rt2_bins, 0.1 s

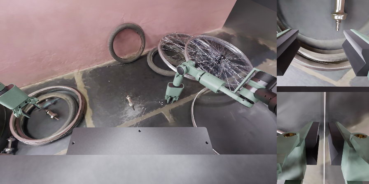R 609 -230 23, 0 0 -100, -9 -100 0, 11. L 448 619 187, -5 -7 -100, 84 -54 0, 51. Base. Camera 108 1 877, 56 1 -83, 0 -100 -1

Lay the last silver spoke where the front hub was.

0 128 128 127 128 128 128 218 128 128 128 128 128 128 80 128 128 128
